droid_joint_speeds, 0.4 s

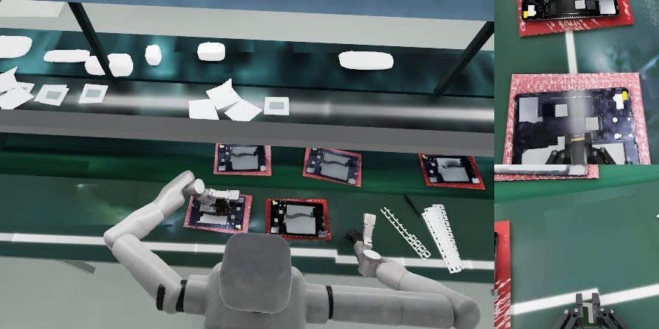R joints 18 95 -75 -118 93 -14 -26, 333 -440 24, 70 -10 -71, -15 -99 -1, 12. L joints -62 52 82 -89 -26 21 -57, 402 124 25, -3 -54 -84, -100 6 0, 17. Camera -88 35 1317, 50 1 -87, 5 -100 2

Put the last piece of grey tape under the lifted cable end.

[0.03, 0.13, 0.03, -0.10, 0.06, 0.04, 0.02, 0.84, 0.19, 0.10, -0.12, 0.20, -0.26, -0.57, -0.02, 0.80]
